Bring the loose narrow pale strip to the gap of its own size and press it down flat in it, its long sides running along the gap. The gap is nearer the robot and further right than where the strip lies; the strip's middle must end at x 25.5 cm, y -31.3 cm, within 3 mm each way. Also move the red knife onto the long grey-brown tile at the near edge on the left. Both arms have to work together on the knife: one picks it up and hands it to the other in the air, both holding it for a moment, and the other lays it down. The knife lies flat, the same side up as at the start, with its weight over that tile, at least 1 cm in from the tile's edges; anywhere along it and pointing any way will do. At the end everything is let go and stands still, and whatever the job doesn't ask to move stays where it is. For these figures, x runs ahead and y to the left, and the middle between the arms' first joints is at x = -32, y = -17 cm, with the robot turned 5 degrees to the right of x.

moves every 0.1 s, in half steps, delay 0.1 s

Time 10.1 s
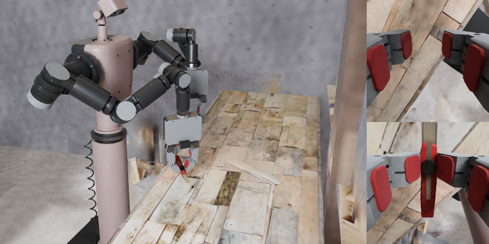C520 R500696656499597524402504480018e450621613 L511674712500599485401498484050e512611772

R496502542508534504500 L465514415497536497500
R496502542508536506500 L468514416497536497500
R495500544510534505500 L476526426497530499500
R495500544508534504500 L481540435499522498500
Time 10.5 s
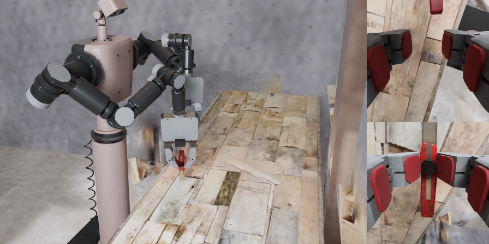C520 R500696664503596529400501508018e448626613 L504678695497599483401499510050e506610762

R495502527505518502500e497508491 L486546454499512498500
R499500509e503492478 L491548469
R501500496 L495550474e479526484
L494550477e477526483
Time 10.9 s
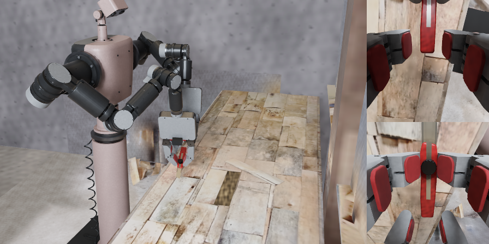C520 R499696668505595531401500516018e447628613 L503688686498599483401500516050e502612758

L493528488
L497506499
hold
hold
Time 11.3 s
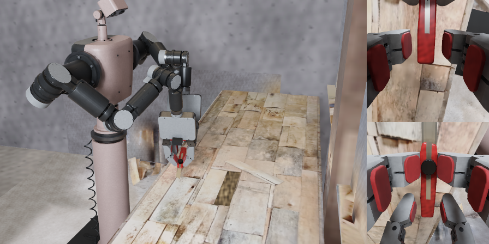C520 R499696668505595531401499516018e447628613 L502692684497599483401499515050e500614756

L500502500500500500470
L500504500500500500470
L500504500
L500504500
hold
